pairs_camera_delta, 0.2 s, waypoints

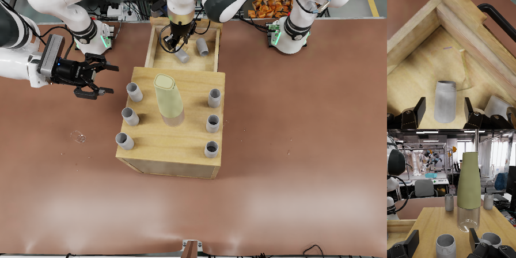R -238 -149 702, 98 14 11, -9 94 -33, 76. L -56 -337 932, -9 22 97, 76 -61 21, 60. Camera 1046, -2 -34 -94

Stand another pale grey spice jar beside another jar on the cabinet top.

R: position x=+0 y=+0 z=+0 grip=+1 | L: position x=-12 y=+0 z=+5 rotation rx=+1.1 ry=+0.2 rz=+0.6 grip=+1
